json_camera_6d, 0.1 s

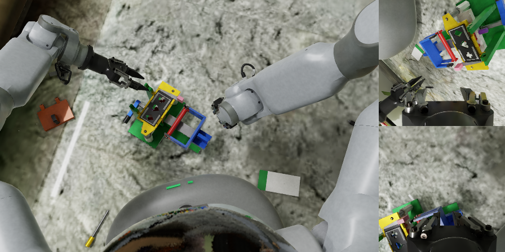R 90 -28 1073, -13 9 99, 55 83 0, 23. L -139 -129 1018, 79 30 53, -28 -60 75, 66. Camera 1261, 0 -24 -97
{"right": {"position": [0.090, -0.028, 1.073], "rotation": [0.824, -0.544, 0.156, 0.551, 0.834, -0.003], "gripper": 0.023}, "left": {"position": [-0.139, -0.129, 1.018], "rotation": [-0.547, 0.742, 0.388, -0.278, -0.598, 0.752], "gripper": 0.066}}

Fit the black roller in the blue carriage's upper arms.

{"right": {"position": [0.118, -0.027, 1.069], "rotation": [0.856, -0.497, 0.140, 0.506, 0.862, -0.031], "gripper": 0.023}, "left": {"position": [-0.139, -0.130, 1.018], "rotation": [-0.547, 0.742, 0.387, -0.279, -0.598, 0.752], "gripper": 0.066}}
